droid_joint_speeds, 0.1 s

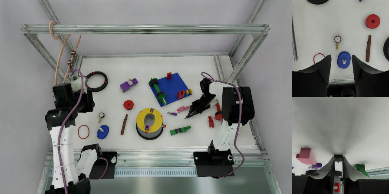R joints 1 107 59 -49 -13 61, 262 -234 13, -12 23 -97, -87 -49 0, 15. L joints 10 47 65 -60 12 9, 220 311 267, 73 -7 -68, -9 -100 1, 38. Camera -167 16 969, 51 3 -86, -1 -100 -4

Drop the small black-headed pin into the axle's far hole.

[0.05, -0.34, 0.05, -0.23, 0.11, -0.22, 1.00, 0.00, 0.00, 0.00, 0.00, 0.00, 0.00, 0.56]
